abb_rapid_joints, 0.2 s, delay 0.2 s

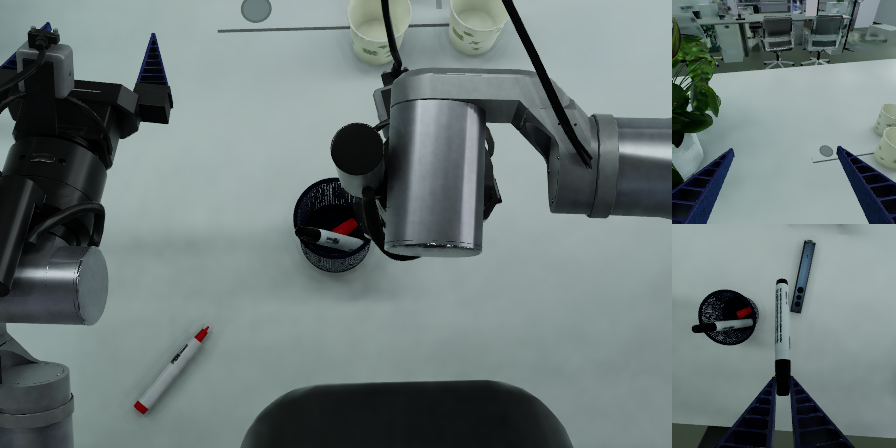R joints -90 -48 73 -112 -81 88 -17, 344 -90 215, 17 -5 -98, 21 -97 8, 15. L joints -9 8 6 -115 18 43 99, 535 226 234, 95 -13 -27, -14 -99 0, 103. Camera 114 6 1129, 24 -1 -97, -3 -100 0
T_ROB_R: MoveAbsJ [-90.1,-48.1,72.5,-111.9,-81.0,88.2,-16.8], vmax, fine, tool0;
T_ROB_R: g_MoveTo 15.4;
T_ROB_L: MoveAbsJ [-9.2,7.9,6.4,-115.0,17.7,42.7,98.9], vmax, fine, tool0;
T_ROB_L: g_MoveTo 103.4;

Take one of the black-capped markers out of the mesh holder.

T_ROB_R: MoveAbsJ [-75.2,-55.4,85.1,-123.5,-38.7,76.5,2.1], vmax, fine, tool0;
T_ROB_R: g_MoveTo 0.0;
